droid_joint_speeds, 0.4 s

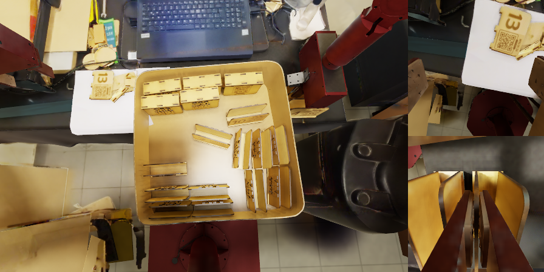R joints 26 67 1 -82 83 86 -31, 579 -253 74, -1 0 -100, 100 0 -1, 2. L joints -20 57 -30 -112 -74 114 -84, 573 370 180, 20 5 -98, 25 -97 0, 74. Base. Head 0 78. Camera 358 1 558, 21 -1 -98, -1 -100 0

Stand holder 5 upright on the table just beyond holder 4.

[0.02, 0.02, -0.08, 0.03, 0.03, -0.07, 0.00, 0.82, 0.00, 0.00, 0.00, 0.00, 0.00, 0.00, 0.00, 0.00, 0.000, 0.000, 0.000, 0.00, 0.00]
